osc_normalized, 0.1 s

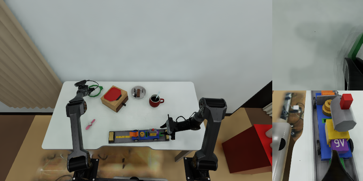R 228 -149 93, 3 76 -65, 100 -1 3, 38. L 579 449 31, 44 22 -87, 45 -89 0, 5. Camera -110 18 1065, 57 1 -82, 0 -100 -1

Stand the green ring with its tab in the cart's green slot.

[0.000, 0.000, 0.000, 0.000, 0.000, 0.000, 0.23, -0.077, 0.007, -0.004, -0.003, 0.002, 0.092, 1.00]
